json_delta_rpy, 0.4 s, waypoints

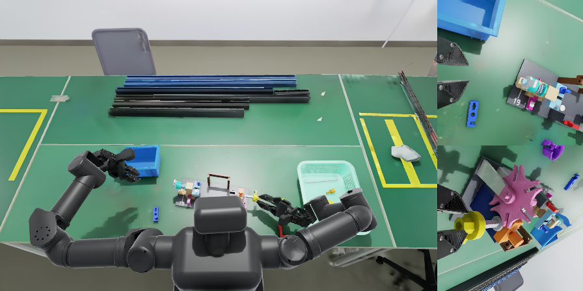R 337 -210 103, 50 79 -36, 70 -13 70, 24. L 390 400 233, 10 -41 -91, -97 -26 1, 22. Camera -161 -12 1384, 54 1 -84, 1 -100 -1

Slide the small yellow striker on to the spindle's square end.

{"right": {"position": {"x": 0.3, "y": 9.3, "z": -1.6}, "rotation": {"roll": 0.4, "pitch": -0.1, "yaw": 0.0}, "grip": 0.00}, "left": {"position": {"x": 0.0, "y": 0.1, "z": -0.2}}}
